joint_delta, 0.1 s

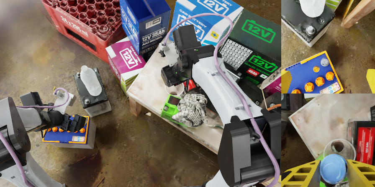R joints 10 105 79 -48 -6 -12, 392 -128 178, 26 14 -96, 39 -92 -3, 30. L joints 22 121 46 -2 31 45, 328 254 -2, 36 -41 -84, -48 -85 21, 94. Camera 69 0 892, 35 -2 -94, -6 -100 0

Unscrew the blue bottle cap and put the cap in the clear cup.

R493492480493523513489 L469477514419335426501
